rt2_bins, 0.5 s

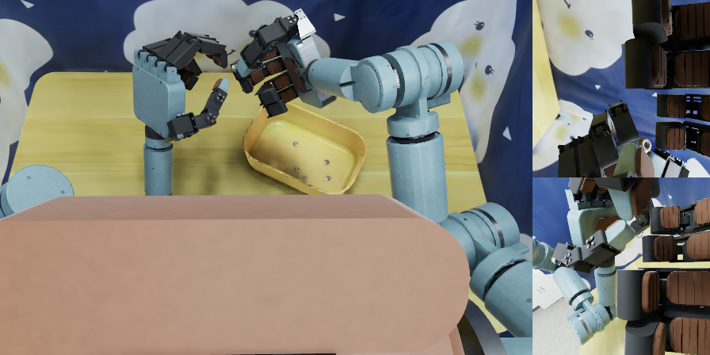R 475 25 282, -34 94 -8, -39 -7 92, 8, tips -68 -81 99, -71 -103 107, -44 -103 98, -14 -81 62, 5 -92 53. L 475 42 295, 47 -82 -33, 74 16 66, 19, tips -72 83 100, -70 108 105, -48 122 106, -12 82 61, 8 92 53. Camera 8 -14 846, 44 -2 -90, -1 -100 1

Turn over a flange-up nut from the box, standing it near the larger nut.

0 128 128 128 128 128 128 244 128 128 128 128 128 128 128 128 128 128 128 128 128 128 128 128 128 125 128 128 128 221 128 128 128 128 128 128 128 128 128 128 128 128 128 128 128
